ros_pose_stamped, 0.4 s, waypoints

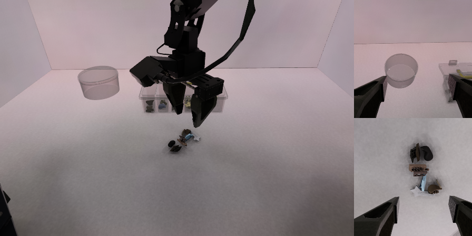R 268 -6 84, 0 0 -100, 79 61 0, 54. L 270 268 335, 90 -12 -42, -9 -99 10, 69. Camera -101 11 337, 81 1 -59, 1 -100 -1
right_pose: {position: {x: 0.2682, y: -0.0059, z: 0.0838}, orientation: {x: 0.440, y: 0.898, z: -0.001, w: 0.001}}
right_gripper: {position: 0.0539}
left_pose: {position: {x: 0.2700, y: 0.2681, z: 0.3355}, orientation: {x: 0.843, y: -0.012, z: 0.534, w: 0.064}}
left_gripper: {position: 0.0688}

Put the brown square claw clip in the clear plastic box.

right_pose: {position: {x: 0.2561, y: 0.0004, z: 0.0600}, orientation: {x: 0.386, y: 0.923, z: -0.001, w: 0.001}}
right_gripper: {position: 0.0542}
left_pose: {position: {x: 0.2701, y: 0.2682, z: 0.3354}, orientation: {x: 0.843, y: -0.013, z: 0.534, w: 0.064}}
